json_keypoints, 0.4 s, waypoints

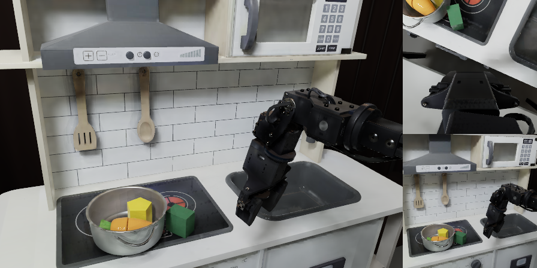R 208 48 91, 21 8 -97, 36 -93 0, 39. Camera -101 287 351, 83 -40 -38, -42 -91 4
{"arm": {"points": [182.0, 38.2, 208.3, 197.0, 76.0, 91.6, 218.2, 20.7, 91.4]}}

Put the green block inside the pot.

{"arm": {"points": [255.6, 84.9, 172.0, 270.7, 132.1, 58.8, 306.0, 84.9, 59.2]}}
